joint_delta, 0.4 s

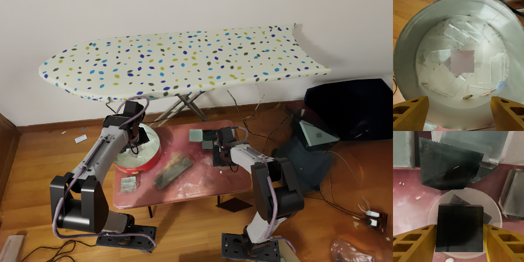R joints 19 99 54 -28 4 10, 335 -124 22, 31 4 -95, 14 -99 0, 46. L joints -3 83 67 -55 -14 -35, 318 257 148, 32 24 -92, 58 -82 -1, 62. Camera -98 -18 868, 57 3 -82, 8 -100 2

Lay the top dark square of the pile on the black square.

R497509512494497497497 L500500500500500500499
